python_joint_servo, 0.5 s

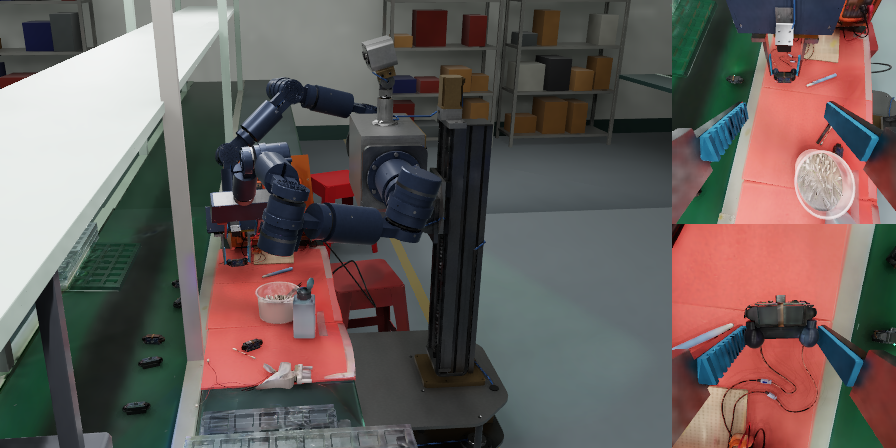R joints 17 108 101 55 13 48 -86, 491 -40 65, -4 28 -96, 99 13 0, 64. L joints -18 62 5 -106 -108 52 3, 466 103 203, 11 -59 -80, -98 -17 0, 73. Torso joints 429. Base. Camera 352 1810 844, -8 -94 -34, -100 8 0
right.servo_j([0.293, 1.885, 1.769, 0.958, 0.235, 0.846, -1.502])
right.gripper.move(0.064)
left.servo_j([-0.310, 1.090, 0.082, -1.846, -1.883, 0.909, 0.058])
left.gripper.move(0.073)
torso.move(0.429)
base.move(0.000, 0.000, 0.000)

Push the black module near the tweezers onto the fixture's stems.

right.servo_j([0.189, 2.078, 1.571, 0.729, 0.153, 0.996, -1.299])
right.gripper.move(0.023)
left.servo_j([-0.321, 1.090, 0.077, -1.840, -1.891, 0.920, 0.067])
left.gripper.move(0.072)
base.move(0.000, 0.000, 0.001)
